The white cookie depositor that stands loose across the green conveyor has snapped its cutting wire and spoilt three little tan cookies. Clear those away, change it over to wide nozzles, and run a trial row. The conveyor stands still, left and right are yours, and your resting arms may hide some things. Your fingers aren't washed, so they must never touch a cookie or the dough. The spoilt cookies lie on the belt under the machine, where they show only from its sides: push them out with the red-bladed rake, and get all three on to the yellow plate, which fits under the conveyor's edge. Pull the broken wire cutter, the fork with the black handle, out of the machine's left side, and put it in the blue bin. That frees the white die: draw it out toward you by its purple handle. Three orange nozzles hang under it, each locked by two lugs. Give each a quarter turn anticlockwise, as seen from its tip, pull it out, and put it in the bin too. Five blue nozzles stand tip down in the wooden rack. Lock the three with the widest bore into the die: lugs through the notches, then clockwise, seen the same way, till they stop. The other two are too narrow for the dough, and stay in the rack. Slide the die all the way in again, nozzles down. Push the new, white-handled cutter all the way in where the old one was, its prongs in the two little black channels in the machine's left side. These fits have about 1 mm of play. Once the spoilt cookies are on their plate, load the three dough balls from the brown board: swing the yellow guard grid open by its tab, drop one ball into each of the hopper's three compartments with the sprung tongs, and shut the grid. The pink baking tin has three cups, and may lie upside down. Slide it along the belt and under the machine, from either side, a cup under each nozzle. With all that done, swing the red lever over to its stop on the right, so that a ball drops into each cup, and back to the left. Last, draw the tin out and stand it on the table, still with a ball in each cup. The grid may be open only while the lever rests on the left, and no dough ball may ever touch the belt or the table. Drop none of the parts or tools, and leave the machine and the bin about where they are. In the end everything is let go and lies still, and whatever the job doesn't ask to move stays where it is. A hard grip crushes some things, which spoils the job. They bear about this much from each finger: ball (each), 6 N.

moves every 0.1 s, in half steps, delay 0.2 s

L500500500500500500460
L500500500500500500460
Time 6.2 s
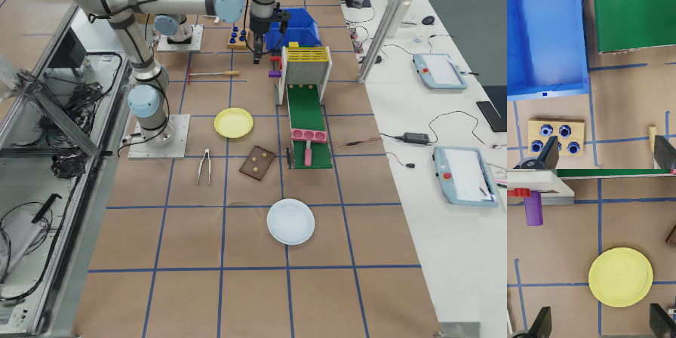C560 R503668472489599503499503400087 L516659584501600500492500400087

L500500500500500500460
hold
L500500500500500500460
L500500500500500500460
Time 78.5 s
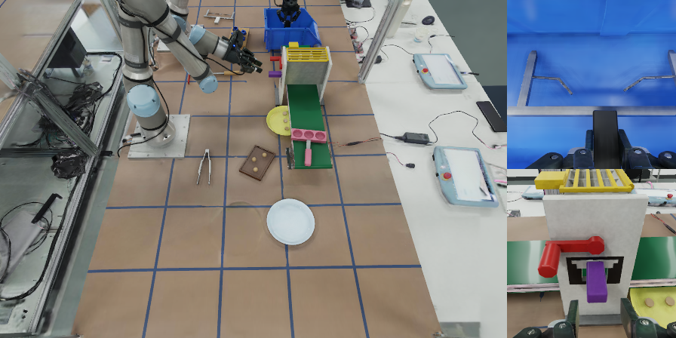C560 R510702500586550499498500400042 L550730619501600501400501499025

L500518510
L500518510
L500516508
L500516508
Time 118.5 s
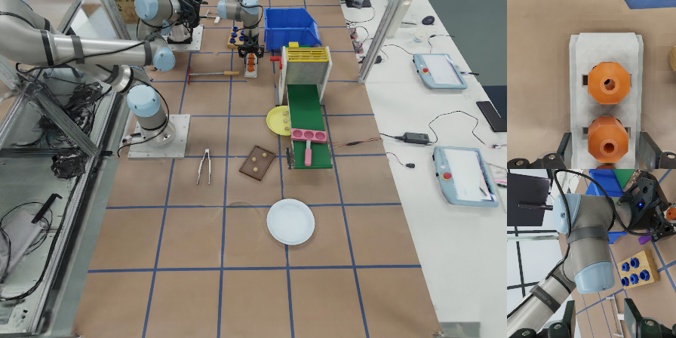C560 R450657538551544574475590464047 L498745560500600499400500505065

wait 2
L502492520
L505480556502502502500
L505472574
L503476566
L501484548
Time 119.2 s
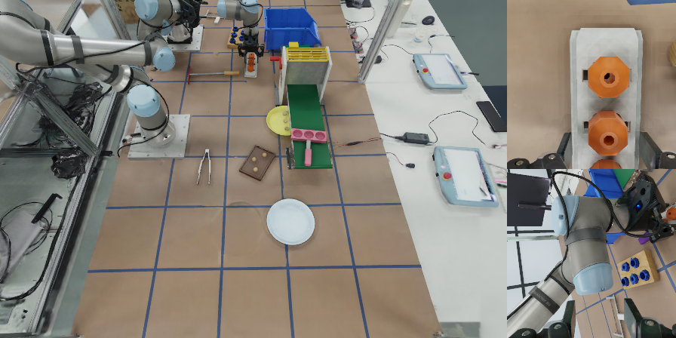C560 R450657538551544574475590464048 L498744563500600499400500505065

L500490528
L500496514
L500498508
L500500504
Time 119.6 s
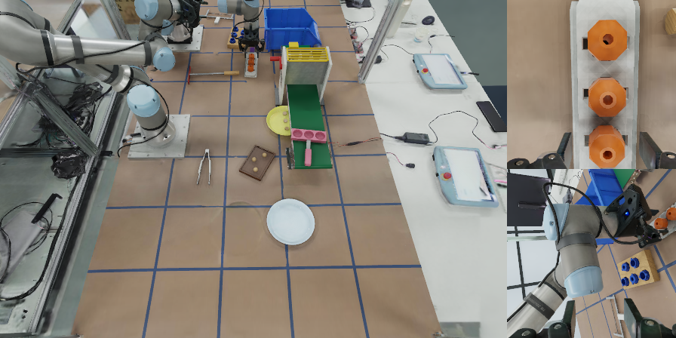C560 R450657538551544574475590464048 L499742569500600500400500506065

hold
hold
hold
hold
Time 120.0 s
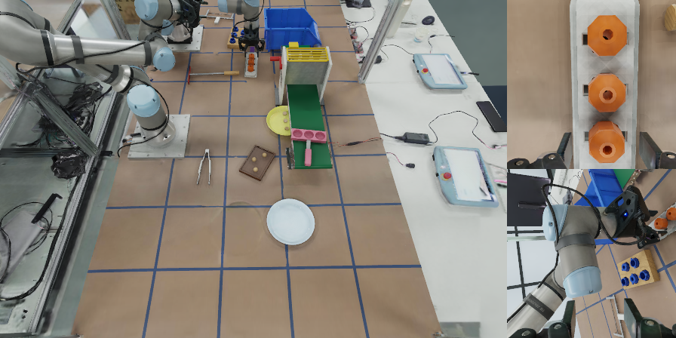C560 R450657538551544574475590464048 L499742570499600500400499506065

hold
L500500498502500500460
L500500498502500500460
L500500500502500500460
hold
L500500500500500500460
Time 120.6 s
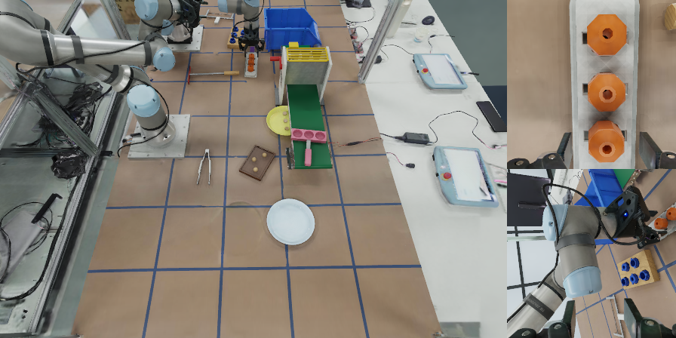C560 R450657538551544574475590464048 L499742570499600500400499506061

L500500500500500500460
L500500500500500500467
L500500500500500500467
L500500500500454500467
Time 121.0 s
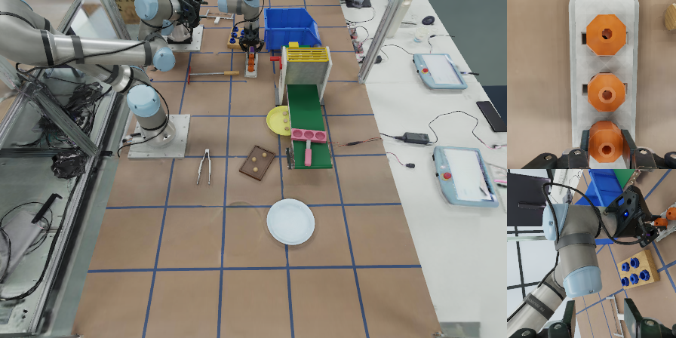C560 R450657538551544574475590464048 L499742570499600501400499506032

L500500500500408500490
L500500500500364500490
L500500500500336500490
L500500500500320500490
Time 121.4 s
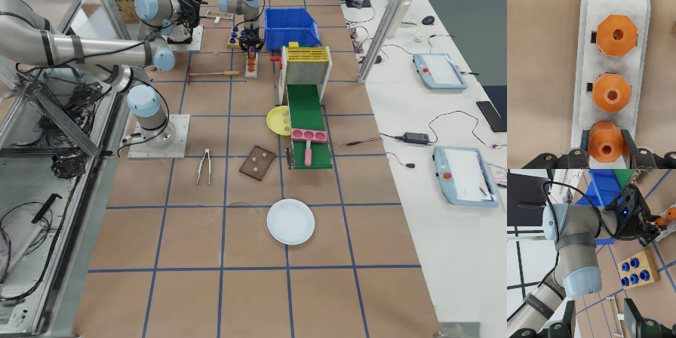C560 R450657538551544574475590464048 L499742570499600501400499497032

L500500500500314500490
L500500500500308498490
L500500500502304498490
L500500500502344500490
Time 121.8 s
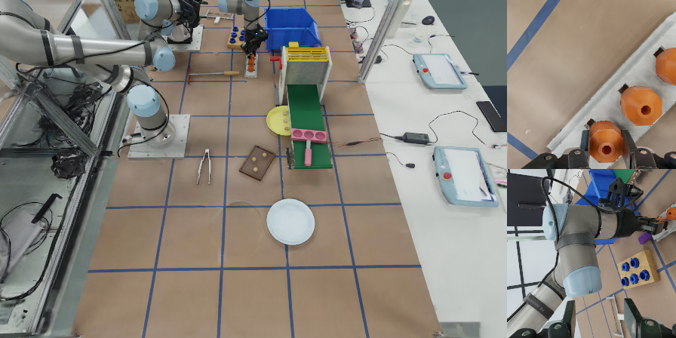C560 R450657538551544574475590464048 L499742570499600500429500429032

L500500500500386500490
L500500500500426500490
L500500500500458500490
L500492500500480500490
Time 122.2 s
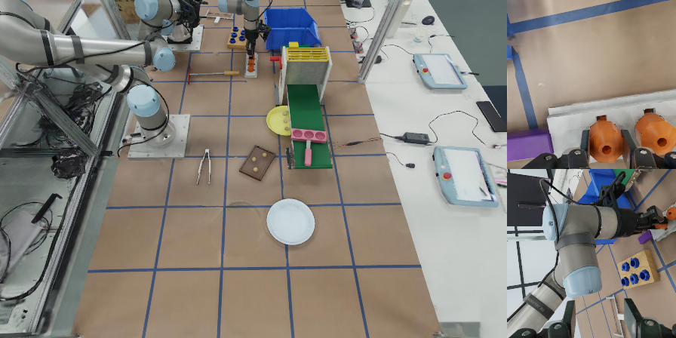C560 R450657538551544574475590464048 L499742570499600500485500401032

L500482500500490500490
L500474500
L500466500
L500462500
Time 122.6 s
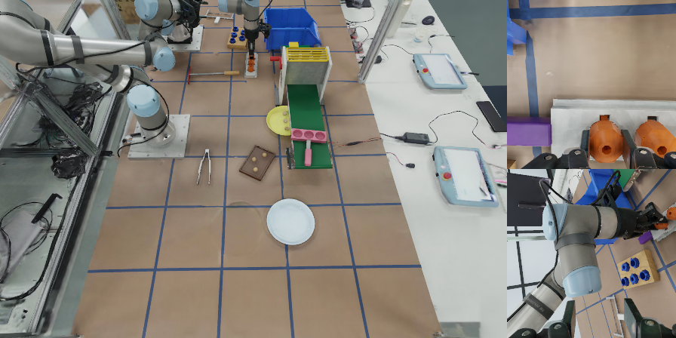C560 R450657538551544574475590464048 L499741570499600500498500400032

L500462500
L500460500
L500460500
L500470500
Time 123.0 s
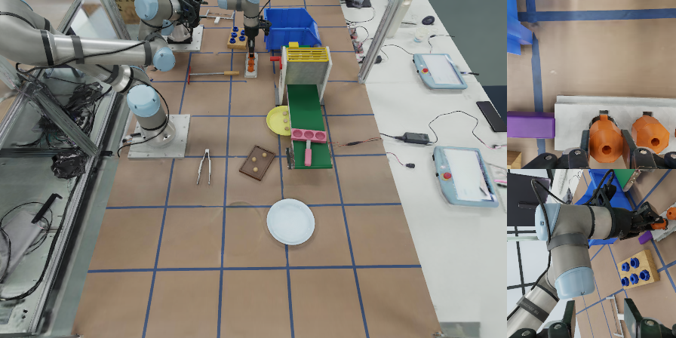C560 R450657538551544574475590464048 L499737570499600500498500400032

L500478500
L500486500
L500492500
L502494500
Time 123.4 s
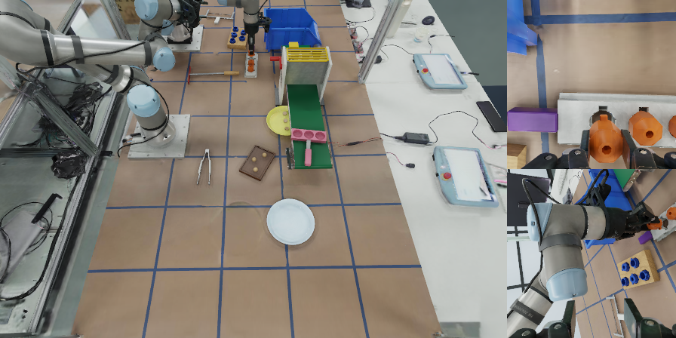C560 R450657538551544574475590464048 L499733570499600500498500400032

hold
hold
hold
hold
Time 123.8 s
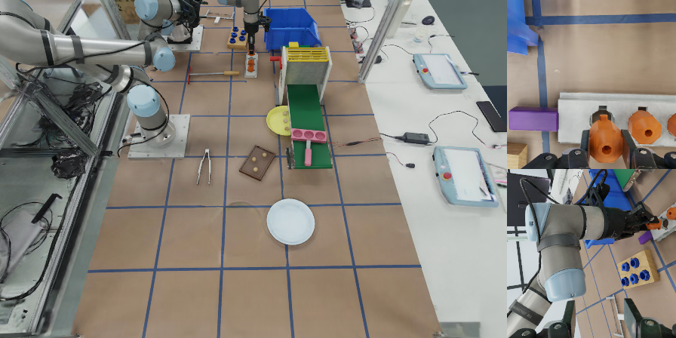C560 R450657538551544574475590464048 L499733570499600500498500400032

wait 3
L504490508
L518462526500506500490
L537418553500512502490
L549370583500518502490
L554326611500524504490
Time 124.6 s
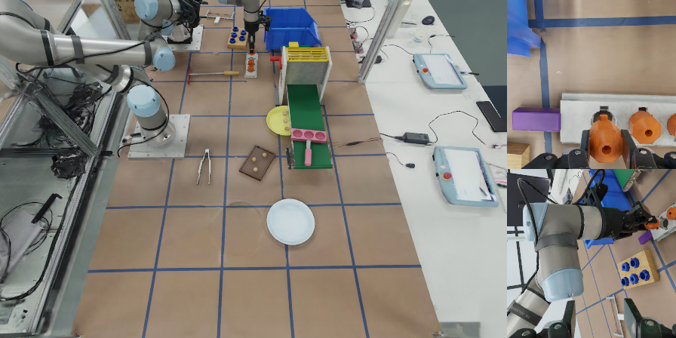C560 R450657538551544574475590464048 L500731571499600500498500400032

L544296629500526504490
L528286634500526504490
L510300624500524504490
L498340598500520504490
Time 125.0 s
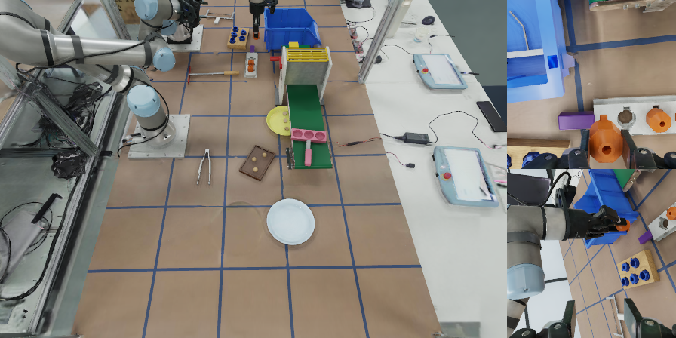C560 R450657538551544574475590464048 L505716581498600500490500400032

L493392566500514502490
L495436540500508502490
L496468520
L498484510
